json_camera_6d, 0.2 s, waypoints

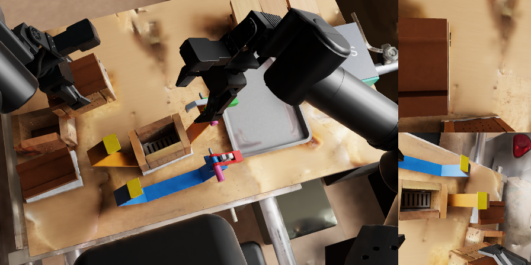R -17 -59 759, -60 50 63, -43 -86 27, 78. L -267 -102 853, 25 20 95, 39 88 -28, 86. Camera 932, 0 -31 -95
{"right": {"position": [-0.017, -0.059, 0.759], "rotation": [-0.676, 0.108, -0.729, -0.433, -0.859, 0.274], "gripper": 0.078}, "left": {"position": [-0.267, -0.102, 0.853], "rotation": [0.888, -0.437, -0.143, 0.387, 0.878, -0.283], "gripper": 0.086}}

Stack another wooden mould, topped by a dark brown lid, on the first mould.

{"right": {"position": [0.040, -0.082, 0.772], "rotation": [-0.533, -0.026, -0.846, -0.407, -0.868, 0.283], "gripper": 0.058}, "left": {"position": [-0.215, -0.113, 0.850], "rotation": [0.880, -0.449, -0.157, 0.398, 0.875, -0.276], "gripper": 0.044}}
